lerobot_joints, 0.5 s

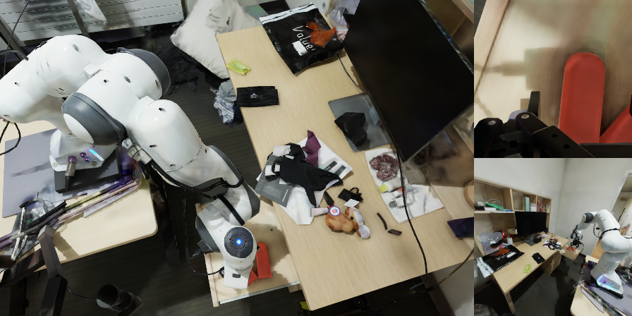R joints -45 54 -9 -103 19 155 3, 357 -509 -26, 0 1 -100, 94 35 1, 77. Camera 308 -645 1024, 14 43 -89, 95 -30 0
{"j1.pos": -44.9, "j2.pos": 53.8, "j3.pos": -9.0, "j4.pos": -102.7, "j5.pos": 18.6, "j6.pos": 155.2, "j7.pos": 2.9, "grip.pos": 88}

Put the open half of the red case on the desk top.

{"j1.pos": -44.9, "j2.pos": 57.5, "j3.pos": -8.5, "j4.pos": -100.1, "j5.pos": 19.0, "j6.pos": 156.5, "j7.pos": 2.9, "grip.pos": 88}
